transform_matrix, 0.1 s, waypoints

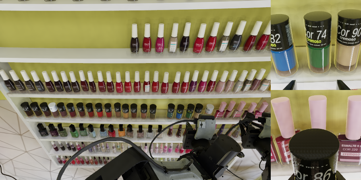R 422 -408 41, 98 0 -18, 0 -100 -1, 28. L 423 -214 29, 99 0 -17, 0 -100 -2, 33. Camera 50 -14 505, 77 3 -63, 3 -100 -1
right matrix: 0.176 0.002 0.984 0.422 -0.012 -1.000 0.005 -0.408 0.984 -0.012 -0.176 0.041; gripper: 0.028
left matrix: 0.171 -0.002 0.985 0.423 -0.018 -1.000 0.001 -0.214 0.985 -0.018 -0.171 0.029; gripper: 0.033

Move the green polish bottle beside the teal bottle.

right matrix: 0.176 0.001 0.984 0.421 -0.012 -1.000 0.003 -0.409 0.984 -0.013 -0.176 0.040; gripper: 0.018
left matrix: 0.173 -0.002 0.985 0.445 -0.016 -1.000 0.000 -0.217 0.985 -0.015 -0.173 0.025; gripper: 0.032
